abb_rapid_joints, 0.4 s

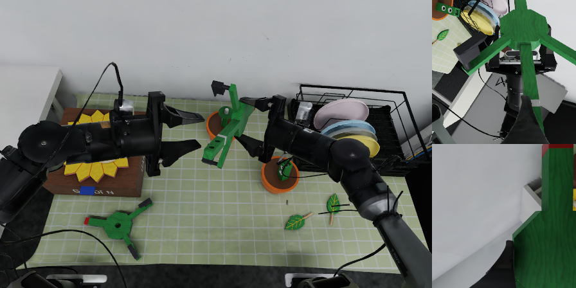R joints 11 72 -53 75 38 30, 336 -105 398, 61 71 -35, -55 7 -83, 76. L joints -28 72 -69 -62 44 -52, 251 1 478, 32 -90 -31, 54 -9 84, 44. Camera 5 -2 893, 47 -7 -88, -1 -100 8
T_ROB_R: MoveAbsJ [11.2,72.2,-53.3,74.6,37.7,30.0], vmax, fine, tool0;
T_ROB_R: g_MoveTo 75.8;
T_ROB_L: MoveAbsJ [-28.4,72.2,-69.2,-62.3,44.2,-52.5], vmax, fine, tool0;
T_ROB_L: g_MoveTo 43.7;

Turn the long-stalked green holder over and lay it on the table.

T_ROB_R: MoveAbsJ [11.2,71.1,-54.5,74.8,37.9,30.7], vmax, fine, tool0;
T_ROB_R: g_MoveTo 62.0;
T_ROB_L: g_MoveTo 43.5;
